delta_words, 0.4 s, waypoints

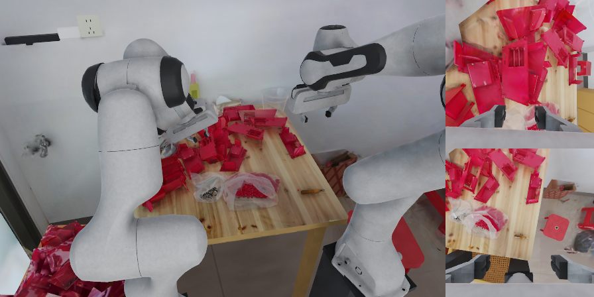R 304 574 901, 2 100 -2, 94 -1 33, 78. L -88 747 1025, 45 89 5, 89 -45 11, 39. Camera 887, 0 62 79, 100 0 0

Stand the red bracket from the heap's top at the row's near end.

L down 21 away 8 tipnear 1 ccw 1 open 25
